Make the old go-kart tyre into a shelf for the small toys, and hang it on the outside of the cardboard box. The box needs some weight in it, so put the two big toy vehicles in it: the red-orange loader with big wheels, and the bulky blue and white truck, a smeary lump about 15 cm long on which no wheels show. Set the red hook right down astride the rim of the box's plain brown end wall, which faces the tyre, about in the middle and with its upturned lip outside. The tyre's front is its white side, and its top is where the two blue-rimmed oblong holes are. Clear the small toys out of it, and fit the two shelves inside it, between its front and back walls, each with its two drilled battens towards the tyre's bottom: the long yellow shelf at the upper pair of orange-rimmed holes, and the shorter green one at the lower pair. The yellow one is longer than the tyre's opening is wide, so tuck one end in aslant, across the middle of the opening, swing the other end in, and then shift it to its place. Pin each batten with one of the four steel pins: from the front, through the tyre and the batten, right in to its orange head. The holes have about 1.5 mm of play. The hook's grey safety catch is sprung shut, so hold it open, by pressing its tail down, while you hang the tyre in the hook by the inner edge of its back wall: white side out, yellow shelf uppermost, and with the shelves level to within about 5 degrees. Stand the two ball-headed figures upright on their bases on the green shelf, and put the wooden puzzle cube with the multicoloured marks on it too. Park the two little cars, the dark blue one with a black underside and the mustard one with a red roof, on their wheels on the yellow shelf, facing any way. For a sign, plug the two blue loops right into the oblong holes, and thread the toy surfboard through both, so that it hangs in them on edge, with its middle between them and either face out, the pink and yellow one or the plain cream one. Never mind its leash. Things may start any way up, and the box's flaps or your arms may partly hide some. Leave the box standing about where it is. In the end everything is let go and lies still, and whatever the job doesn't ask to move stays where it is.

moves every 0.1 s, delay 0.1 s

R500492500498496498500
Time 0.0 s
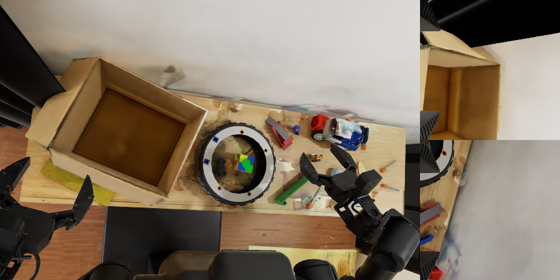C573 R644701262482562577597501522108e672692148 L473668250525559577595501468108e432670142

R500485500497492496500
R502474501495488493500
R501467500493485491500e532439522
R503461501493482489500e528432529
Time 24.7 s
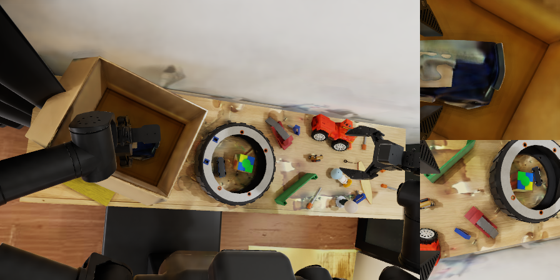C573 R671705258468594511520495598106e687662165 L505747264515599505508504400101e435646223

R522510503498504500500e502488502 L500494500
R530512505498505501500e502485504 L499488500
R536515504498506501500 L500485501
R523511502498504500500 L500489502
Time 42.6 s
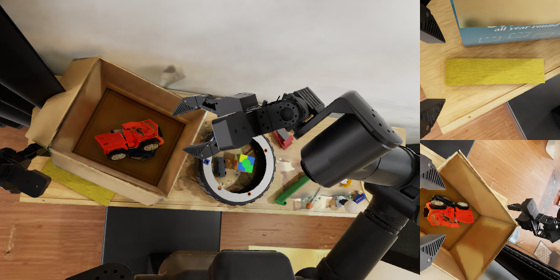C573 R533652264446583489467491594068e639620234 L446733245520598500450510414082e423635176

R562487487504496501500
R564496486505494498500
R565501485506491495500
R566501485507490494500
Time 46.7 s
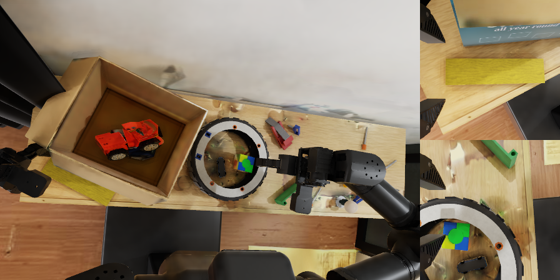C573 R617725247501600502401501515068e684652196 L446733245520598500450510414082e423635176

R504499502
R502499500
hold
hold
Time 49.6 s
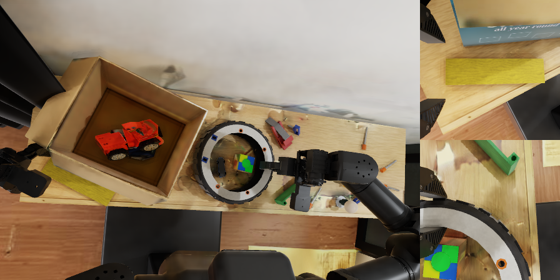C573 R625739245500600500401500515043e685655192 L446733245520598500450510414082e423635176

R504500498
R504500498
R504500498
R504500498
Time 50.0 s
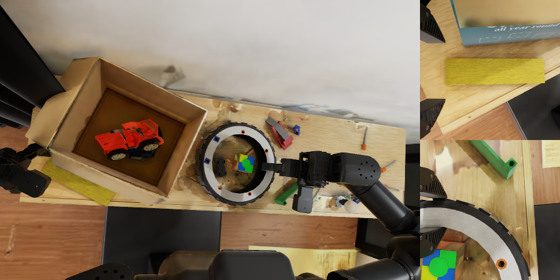C573 R627739243500600500401500515043e686655190 L446733245520598500450510414082e423635176

R502500499
hold
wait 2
R499500500500500500523
R499500500500500500523
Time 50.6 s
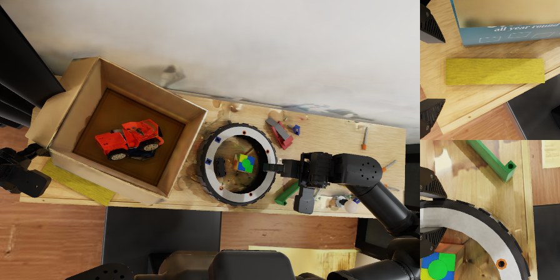C573 R628739243500600500401500515044e686655189 L446733245520598500450510414082e423635176

R499500500500500500521
R500500500500500500509
hold
hold
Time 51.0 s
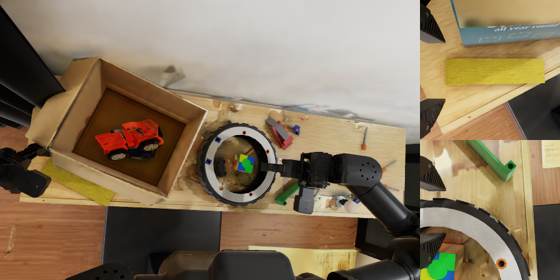C573 R628739243500600500401500515065e686655189 L446733245520598500450510414082e423635176

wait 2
R500485500
R500470500
R499462503
R500462503
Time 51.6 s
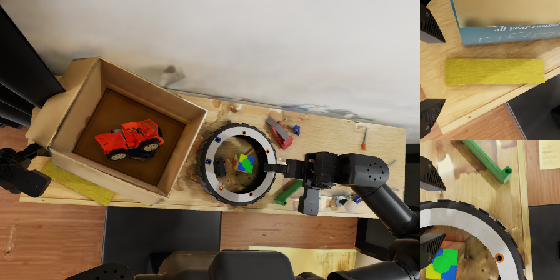C573 R628732242500600499401500515065e686653188 L446733245520598500450510414082e423635176

R500477502
R500493502
hold
hold
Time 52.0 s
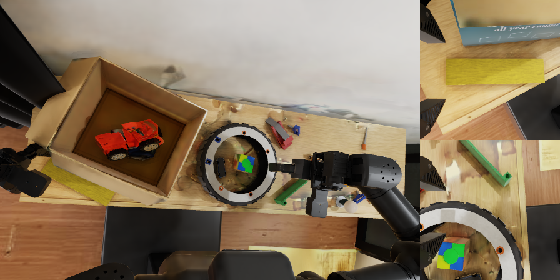C573 R628724243500600500401500515065e686652187 L446733245520598500450510414082e423635176

R492501502502501500517
R484501503503501500517
R473502504505501499513
R466503506507503498505
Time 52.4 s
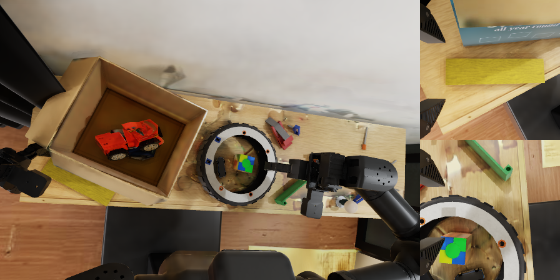C573 R625724244500600502401500516077e686652188 L446733245520598500450510414082e423635176

R461503505507502499500
R461503505507502499500
R471502503506501499500
R479502500504500499500
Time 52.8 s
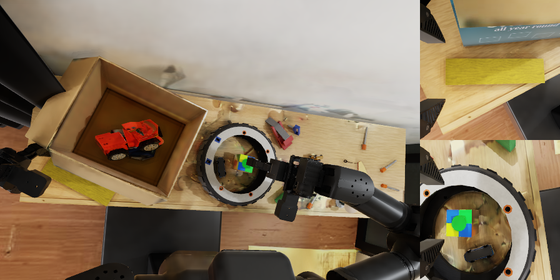C573 R611725248503599513402500522081e684652196 L446733245520598500450510414082e423635176

R488502500
R493502499
R498501500
hold
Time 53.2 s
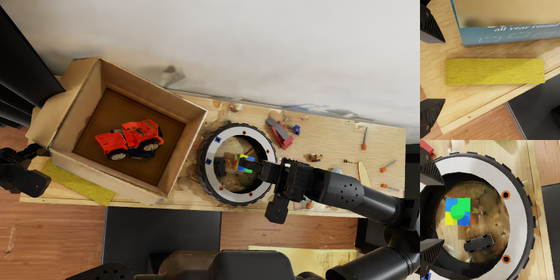C573 R605726248504598517402500522081e682653201 L446733245520598500450510414082e423635176

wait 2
R501515502
R502530504
R501524500
R501524500
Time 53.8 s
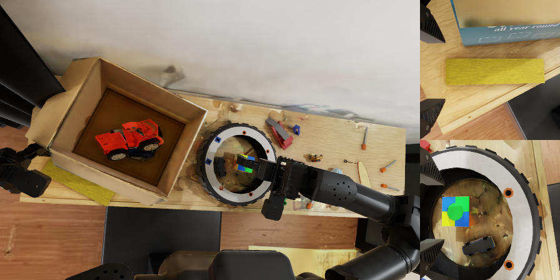C573 R605731249504598518402500522081e682654202 L446733245520598500450510414082e423635176

R500530504
R501529501
R501521500
R501516501
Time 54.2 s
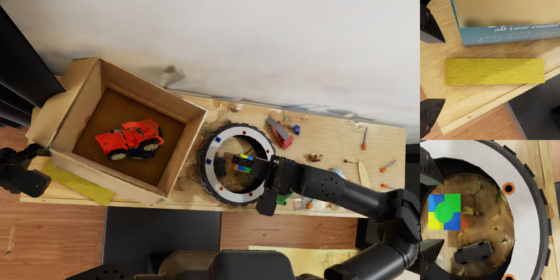C573 R606742250504598517402500522081e680658203 L446733245520598500450510414082e423635176

R500514501
R500508500500501500460
R500503500500501500460
R499500499500500500460
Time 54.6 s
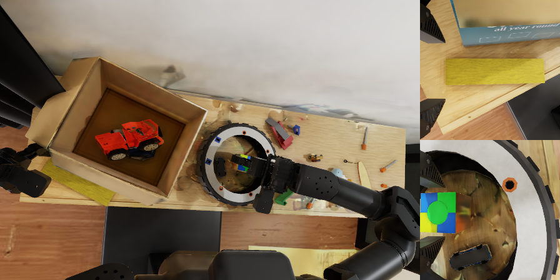C573 R606747251504598517403500523065e680659204 L446733245520598500450510414082e423635176

R499500499500500500460
R500500499500500500460
R500500500500500501460
R499500500
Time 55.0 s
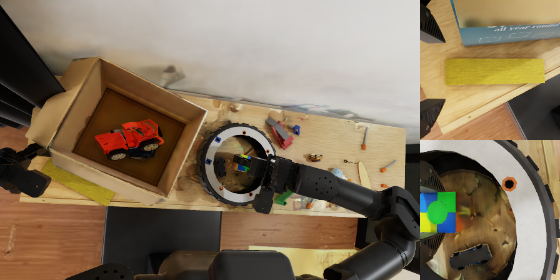C573 R606747251504598517403500523055e680659204 L446733245520598500450510414082e423635176

R500485500
R500470500
R499461503
R499461503e503494496
